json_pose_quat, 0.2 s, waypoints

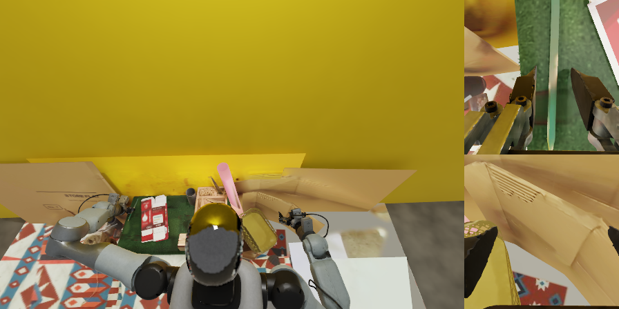R 421 -324 174, 79 23 -57, 28 -96 0, 92. L 437 628 13, 42 -3 -91, -7 -100 0, 29. Camera -101 -47 1322, 62 4 -79, 6 -100 0
{"right": {"position": [0.421, -0.324, 0.174], "rotation": [0.064, -0.878, -0.124, -0.459], "gripper": 0.092}, "left": {"position": [0.437, 0.628, 0.013], "rotation": [0.009, 0.976, -0.034, 0.215], "gripper": 0.029}}

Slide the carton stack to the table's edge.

{"left": {"position": [0.434, 0.626, 0.032], "rotation": [0.012, 0.975, -0.047, 0.215], "gripper": 0.071}}
